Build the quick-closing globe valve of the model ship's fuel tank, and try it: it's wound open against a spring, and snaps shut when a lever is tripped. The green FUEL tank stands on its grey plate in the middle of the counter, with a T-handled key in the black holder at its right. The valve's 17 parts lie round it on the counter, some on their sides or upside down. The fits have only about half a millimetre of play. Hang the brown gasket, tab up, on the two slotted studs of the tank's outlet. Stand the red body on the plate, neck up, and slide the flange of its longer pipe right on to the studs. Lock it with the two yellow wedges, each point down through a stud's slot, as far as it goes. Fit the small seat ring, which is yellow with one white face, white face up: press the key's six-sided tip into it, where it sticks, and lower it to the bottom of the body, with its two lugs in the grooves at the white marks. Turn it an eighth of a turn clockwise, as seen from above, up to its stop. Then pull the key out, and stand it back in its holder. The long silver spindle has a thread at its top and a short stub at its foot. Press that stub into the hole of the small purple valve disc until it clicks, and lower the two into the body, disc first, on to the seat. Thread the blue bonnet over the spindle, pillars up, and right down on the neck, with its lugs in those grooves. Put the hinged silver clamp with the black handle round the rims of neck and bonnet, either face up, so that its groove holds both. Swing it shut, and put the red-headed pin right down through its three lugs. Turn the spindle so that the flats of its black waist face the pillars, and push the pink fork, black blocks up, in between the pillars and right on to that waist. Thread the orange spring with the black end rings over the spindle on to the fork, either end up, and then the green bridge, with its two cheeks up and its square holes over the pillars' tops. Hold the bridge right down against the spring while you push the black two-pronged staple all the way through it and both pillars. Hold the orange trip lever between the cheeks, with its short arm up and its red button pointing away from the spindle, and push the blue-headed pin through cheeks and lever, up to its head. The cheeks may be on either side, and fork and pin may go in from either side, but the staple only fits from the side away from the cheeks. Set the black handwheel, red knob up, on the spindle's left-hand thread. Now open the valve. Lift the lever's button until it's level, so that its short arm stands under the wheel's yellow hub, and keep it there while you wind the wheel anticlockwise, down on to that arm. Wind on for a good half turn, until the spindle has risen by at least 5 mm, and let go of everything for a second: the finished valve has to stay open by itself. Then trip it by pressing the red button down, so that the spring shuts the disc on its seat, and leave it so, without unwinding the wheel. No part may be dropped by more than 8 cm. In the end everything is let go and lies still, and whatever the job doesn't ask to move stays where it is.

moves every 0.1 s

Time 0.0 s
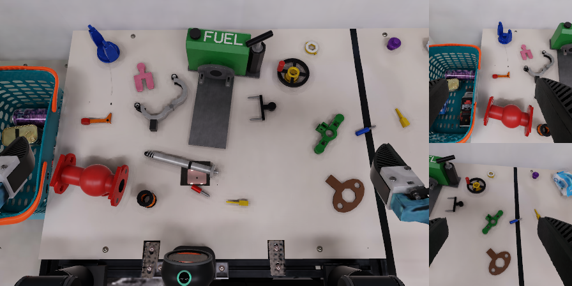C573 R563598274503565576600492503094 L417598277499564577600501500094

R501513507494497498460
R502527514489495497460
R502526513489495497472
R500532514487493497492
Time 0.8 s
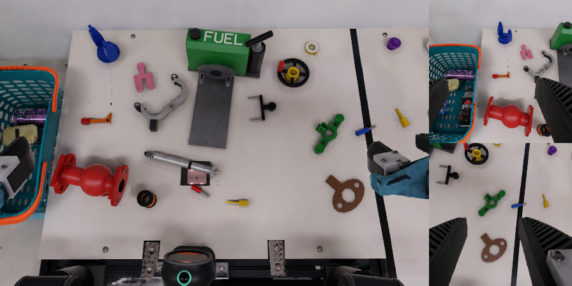C573 R564615281500582558598488517054 L417598277499564577600501500094

R500533511487492495500
R499536510486491494500
R500539508486490493500
R500532507488492494500
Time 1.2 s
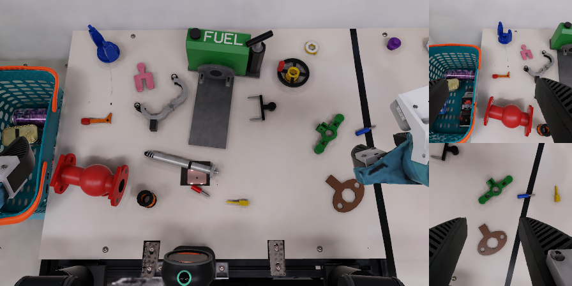C573 R563627283500590543595487528054 L417598277499564577600501500094

R500534504487491494500
R500538503485489493500
R500530502489491494500
R500534500488490494500
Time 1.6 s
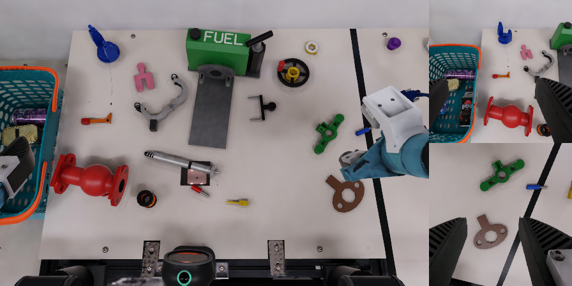C573 R563637284501596529591487539054 L417598277499564577600501500094

R499537499486488493500
R500529499489490494500
R500532497487489494500
R500534495486488493500
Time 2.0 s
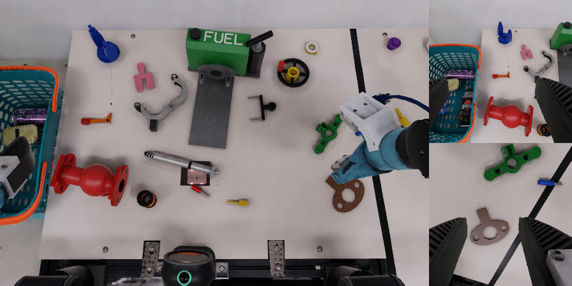C573 R562647283504599516585488551054 L417598277499564577600501500094

R500528496489490495500
R501527493489490495500
R501525493490490495500
R501525493489490494500
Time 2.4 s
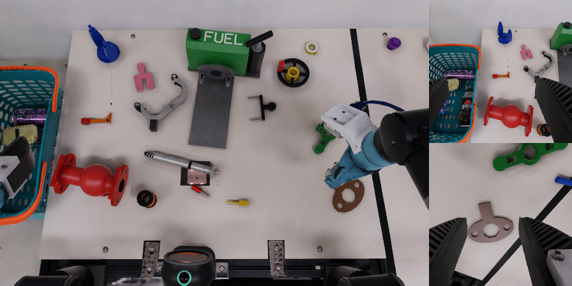C573 R562656281508600505579491561054 L417598277499564577600501500094

R501519494492492496500
R501516495493493496500
R501514495494494497500
R502514494494494497500
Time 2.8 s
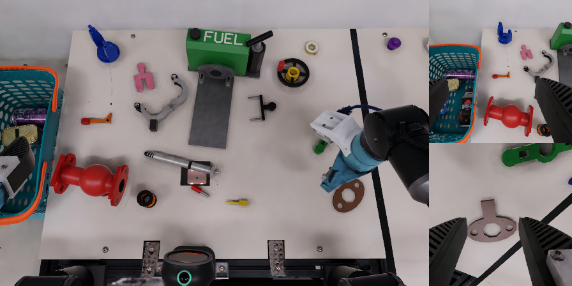C573 R561660279511599498575493566054 L417598277499564577600501500094

R502513494494494497500
R502512495494495497500
R502511495494495497500
R502511495494495497500
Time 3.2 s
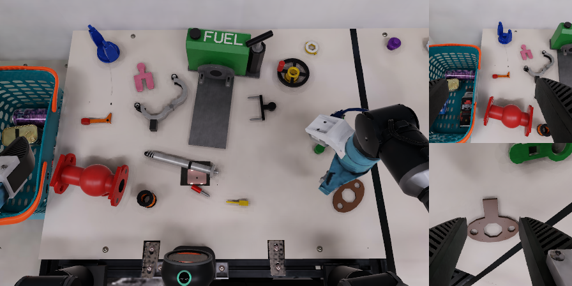C573 R561663278513599494572495570054 L417598277499564577600501500094

R502510495495495498500
R502507496497497498500
R502504497498498499500
R502503498
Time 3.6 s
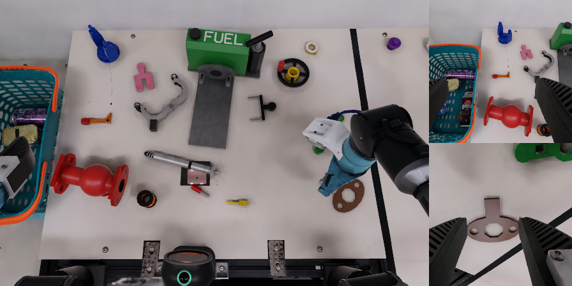C573 R562665278514599492570496572054 L417598277499564577600501500094

R502503498
R501503498
R501502498
R501502499
hold
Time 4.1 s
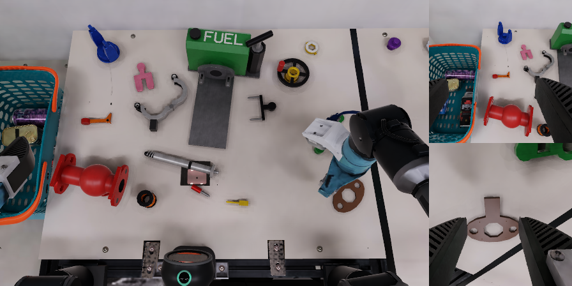C573 R562665277515598491569496572054 L417598277499564577600501500094

hold
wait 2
R501510499498499499495
R502519498496499499495
R502522497496500499500
